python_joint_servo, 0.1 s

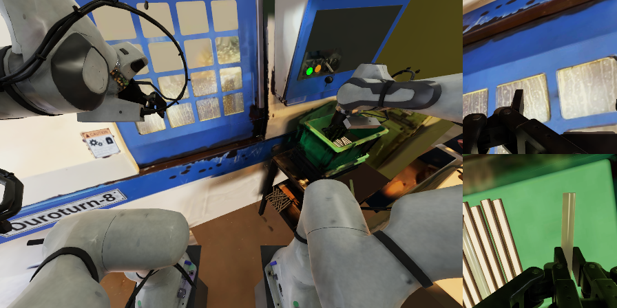R joints 80 -46 -100 -118 -47 111 -7, 474 -460 162, -10 6 -99, -16 98 8, 12. L joints 1 -62 9 -160 5 126 4, 349 262 399, 46 -2 -89, 0 100 -2, 88. Camera -107 -4 700, 69 0 -72, 0 -100 0
right.servo_j([1.401, -0.801, -1.741, -2.065, -0.821, 1.931, -0.118])
right.gripper.move(0.012)
left.servo_j([0.017, -1.085, 0.151, -2.795, 0.080, 2.198, 0.064])
left.gripper.move(0.088)

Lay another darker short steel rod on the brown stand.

right.servo_j([1.326, -0.764, -1.614, -2.029, -0.767, 1.847, -0.144])
right.gripper.move(0.000)
